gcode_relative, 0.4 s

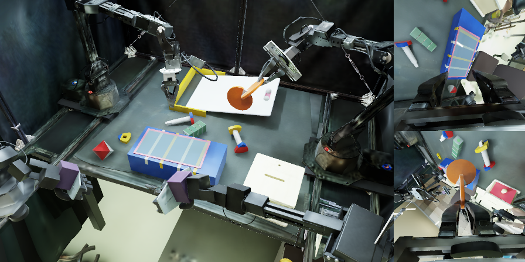R 32 -175 259, -64 53 -56, -12 -78 -61, 8. L -119 79 211, -36 -25 -90, -81 -39 43, 62. Camera -799 -279 800, 68 27 -68, 37 -93 0

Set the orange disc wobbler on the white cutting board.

T1 G91 G1 X69.4 Y4.1 Z-10.7 A-17.8 B-22.2 C-0.1 S0.0
T2 G91 G1 X-50.7 Y68.0 Z-38.6 A11.0 B-8.6 C8.7 S62.2
